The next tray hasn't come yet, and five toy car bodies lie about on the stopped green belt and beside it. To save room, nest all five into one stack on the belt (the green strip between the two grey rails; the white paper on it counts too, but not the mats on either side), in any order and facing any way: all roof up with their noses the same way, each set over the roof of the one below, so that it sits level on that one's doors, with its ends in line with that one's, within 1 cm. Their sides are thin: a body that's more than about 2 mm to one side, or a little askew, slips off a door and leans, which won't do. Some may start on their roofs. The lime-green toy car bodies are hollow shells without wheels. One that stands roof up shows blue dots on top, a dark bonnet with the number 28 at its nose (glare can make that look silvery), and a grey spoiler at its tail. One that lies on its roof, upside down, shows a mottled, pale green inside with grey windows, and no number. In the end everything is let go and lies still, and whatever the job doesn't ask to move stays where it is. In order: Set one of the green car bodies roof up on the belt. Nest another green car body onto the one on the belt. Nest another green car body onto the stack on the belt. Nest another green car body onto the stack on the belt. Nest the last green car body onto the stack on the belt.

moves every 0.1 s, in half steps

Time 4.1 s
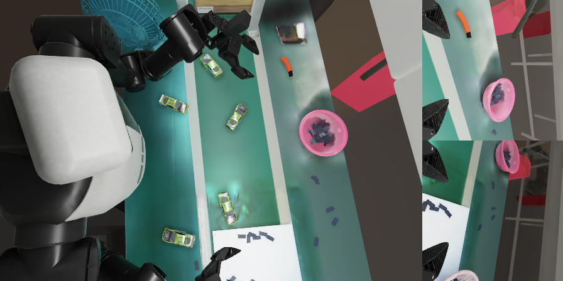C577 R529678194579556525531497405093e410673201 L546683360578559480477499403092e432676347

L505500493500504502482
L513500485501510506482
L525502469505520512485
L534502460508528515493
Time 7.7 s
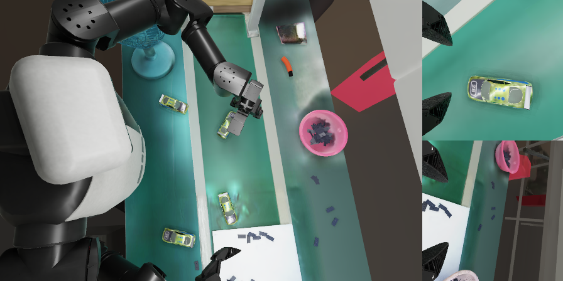C577 R529678194579556525531497405093e410673201 L536721330508599515412500547075e471639377

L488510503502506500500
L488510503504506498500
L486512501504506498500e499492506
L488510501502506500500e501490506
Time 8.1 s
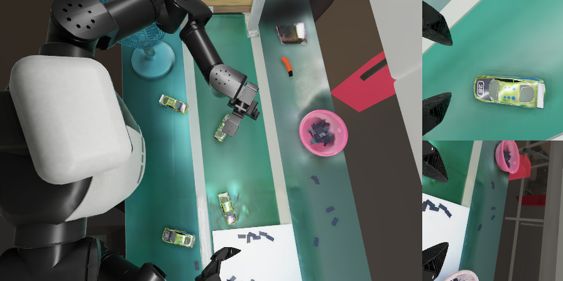C577 R529678194579556525531497405093e410673201 L534723330509598516414500550075e470639378

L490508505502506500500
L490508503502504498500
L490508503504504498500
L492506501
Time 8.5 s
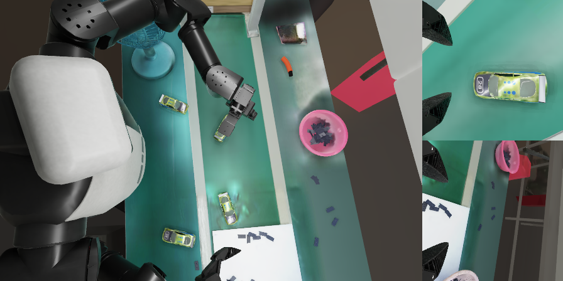C577 R529678194579556525531497405093e410673201 L533725331511598518415500553075e470638379

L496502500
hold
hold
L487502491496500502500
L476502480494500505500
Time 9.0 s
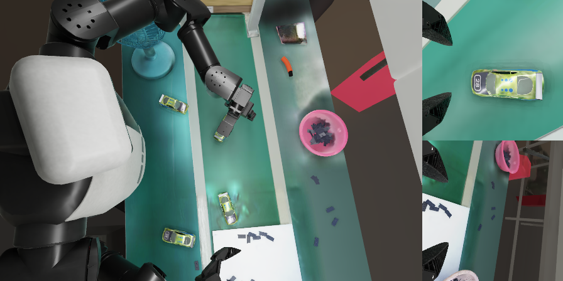C577 R529678194579556525531497405093e410673201 L532725330511598517415500553075e469638379

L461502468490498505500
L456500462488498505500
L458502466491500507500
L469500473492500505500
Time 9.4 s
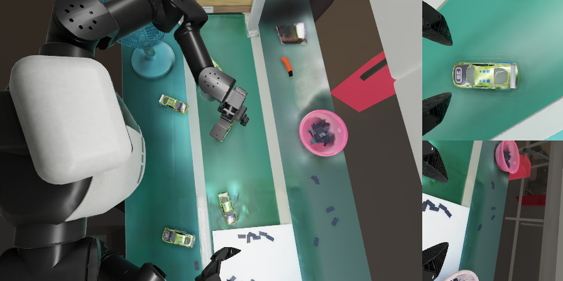C577 R529678194579556525531497405093e410673201 L523725323506599510415500552075e467640380

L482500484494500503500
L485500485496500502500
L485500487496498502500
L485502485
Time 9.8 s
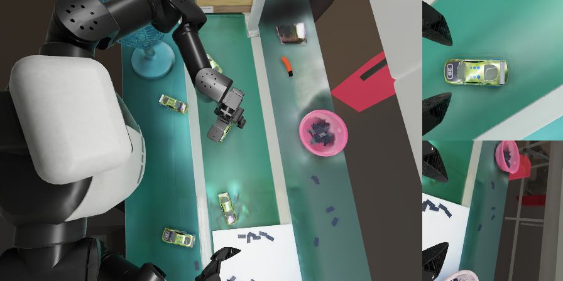C577 R529678194579556525531497405093e410673201 L520725321504600508414500552075e466641380

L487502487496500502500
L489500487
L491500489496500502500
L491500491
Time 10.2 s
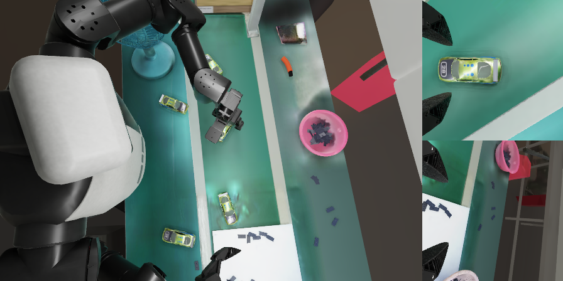C577 R529678194579556525531497405093e410673201 L518726319503600506414499552075e466641380

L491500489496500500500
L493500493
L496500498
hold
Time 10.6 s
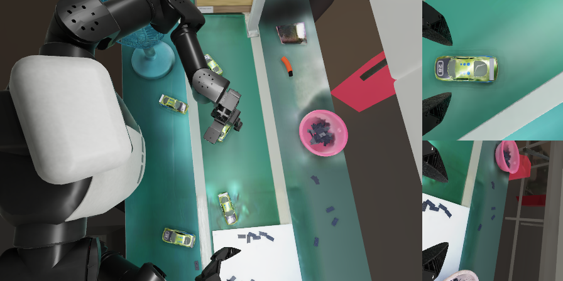C577 R529678194579556525531497405093e410673201 L516726318503600505415500552075e465642380

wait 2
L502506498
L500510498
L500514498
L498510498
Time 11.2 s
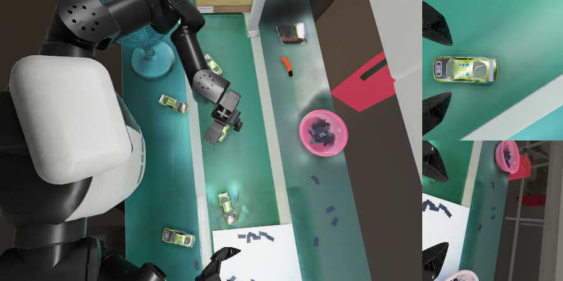C577 R529678194579556525531497405093e410673201 L517727318503600504414500552075e465642380

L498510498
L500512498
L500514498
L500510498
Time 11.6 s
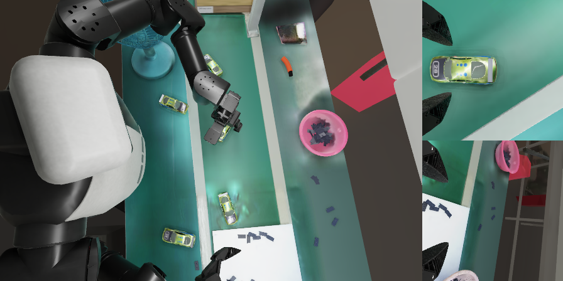C577 R529678194579556525531497405093e410673201 L517729317503600504414500552075e465643379

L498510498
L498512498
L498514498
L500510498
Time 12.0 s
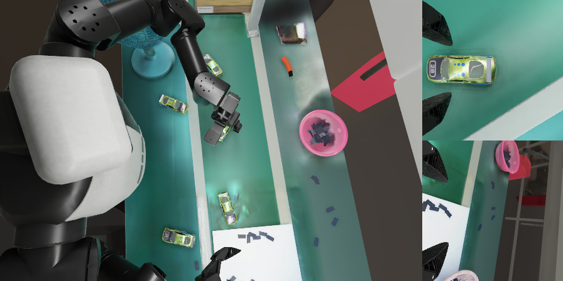C577 R529678194579556525531497405093e410673201 L517731317503600504414500552075e465644379

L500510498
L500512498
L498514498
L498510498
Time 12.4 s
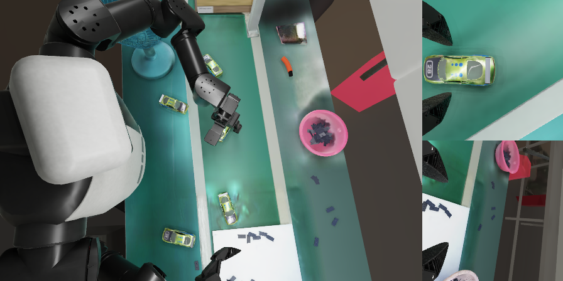C577 R529678194579556525531497405093e410673201 L517733317503600504414500551075e465644378

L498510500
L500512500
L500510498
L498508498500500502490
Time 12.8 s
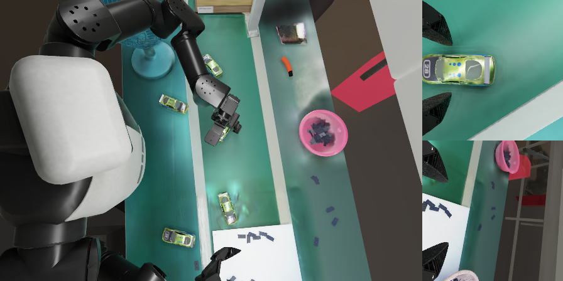C577 R529678194579556525531497405093e410673201 L517735317503600504414500551074e465645378

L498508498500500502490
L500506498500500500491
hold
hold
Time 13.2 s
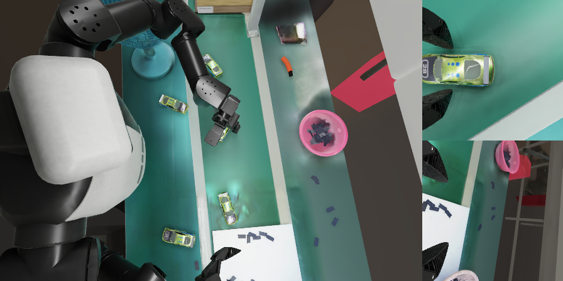C577 R529678194579556525531497405093e410673201 L517736317503600504414500551065e465645378

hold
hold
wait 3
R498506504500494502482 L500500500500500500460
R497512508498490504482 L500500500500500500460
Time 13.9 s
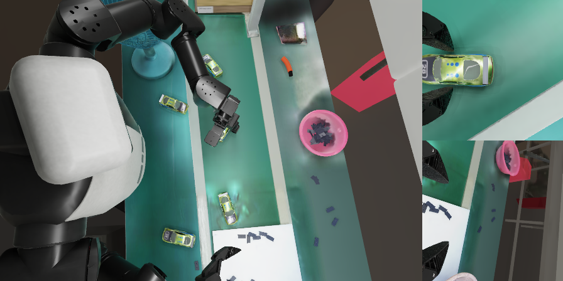C577 R529679195578556527534498406085e410672199 L517736317503600504414500552054e465645377

R495524515495480511485 L500500500500500500460
R494534525493468515493e507478423 L500500500500500500460
R495538527491464515500e508474419 L500500500500500500460
R490540525491466515500 L500500500500500500460
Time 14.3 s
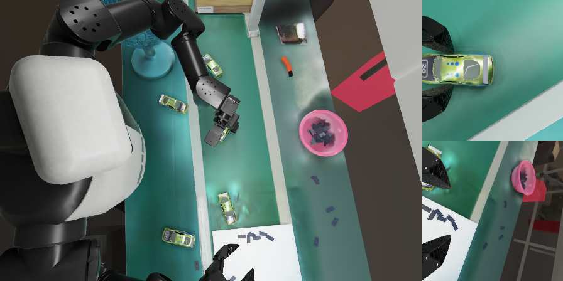C577 R528685200565564540554497416074e412669186 L517736317503600504414500552051e465645378

R491542527491466515500 L500482500
R493540527491464513500 L500466500
R493538527489464511500 L507446491500510500490
R492540525487466513500 L512434481500520498490
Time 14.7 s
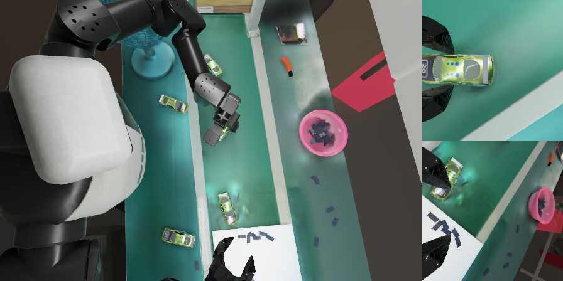C577 R526693206547573549574498432074e417664175 L516729316502600505417499556051e466643378

R493540527487464511500 L519458468500530498490
R493538527487464509500 L520488462500536498490
R491538527487466511500 L518504458500538500490
R493536527487466509500 L518504460500538500490
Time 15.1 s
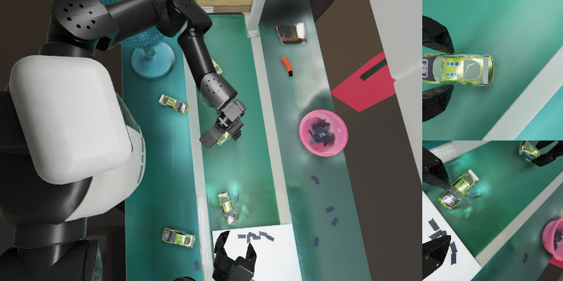C577 R524701211529581552588498453074e425658166 L520726308504600504435500576051e471641376

R495536527487466507500 L518502460500538500490
R492538525487466507500 L518502460500538500490
R494538525484466506500 L520504460500538500490
R494536523484466506500 L520504460500538500490
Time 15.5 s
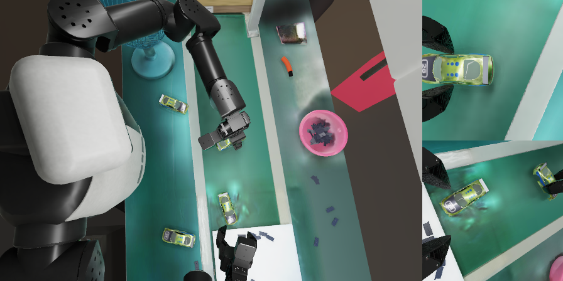C577 R523708217513587548597499477074e435654161 L523727299504600502459500591051e478639370

R492534525484466504500 L518502460500538500490
R494536523484466502500 L518502460500538500490
R492536525484466502500 L520502460500538500490
R494534523484468502500 L520502460500538500490
